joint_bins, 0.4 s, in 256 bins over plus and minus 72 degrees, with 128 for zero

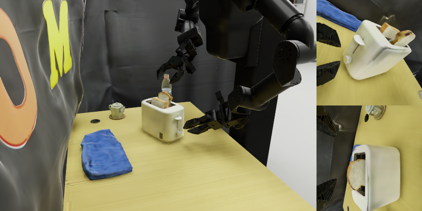R joints 25 -64 45 -145 139 -15 47, 238 -119 242, 71 28 -64, -38 92 -2, 95. L joints 14 54 -66 -102 -23 8 31, 181 107 79, 68 -54 -50, -70 -27 -66, 35. Camera 613 1130 618, -26 -90 -36, -96 28 0

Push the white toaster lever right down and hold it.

128 128 128 128 128 128 128 255 124 149 146 83 183 153 89 20
